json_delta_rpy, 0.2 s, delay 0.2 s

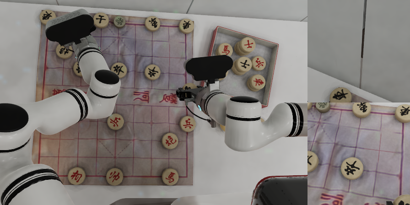R 325 14 70, 35 5 -93, 13 -99 0, 45. L 510 330 72, 67 29 -68, 39 -92 0, 45. Camera 153 209 870, 17 -11 -98, -1 -99 11

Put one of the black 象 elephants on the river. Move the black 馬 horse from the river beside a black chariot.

{"right": {"position": {"x": -1.4, "y": 13.7, "z": -5.7}, "rotation": {"roll": -0.1, "pitch": -0.3, "yaw": 4.8}, "grip": 0.63}, "left": {"position": {"x": 11.2, "y": 11.2, "z": -8.4}, "rotation": {"roll": -0.3, "pitch": 0.3, "yaw": 4.0}, "grip": 0.62}}
